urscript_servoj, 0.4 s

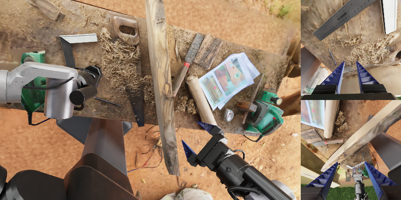R joints -91 -72 72 -114 -109 68 51, 322 -95 280, -5 28 -96, -98 -17 0, 86. L joints -2 84 -33 -137 57 54 -77, 199 249 91, 8 -18 -98, 93 37 1, 40. Camera 343 301 811, -7 -34 -94, 72 -67 19
servoj([-1.5797, -1.2537, 1.2584, -1.9838, -1.9099, 1.1933, 0.8932]) # right
rq_move(42) # right
servoj([-0.0303, 1.4685, -0.5811, -2.3921, 0.9938, 0.9509, -1.3412]) # left
rq_move(156) # left

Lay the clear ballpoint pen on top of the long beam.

rq_move(39) # right
servoj([0.0173, 1.0677, -0.7630, -2.5449, 0.5232, 1.3059, -1.5734]) # left
rq_move(172) # left
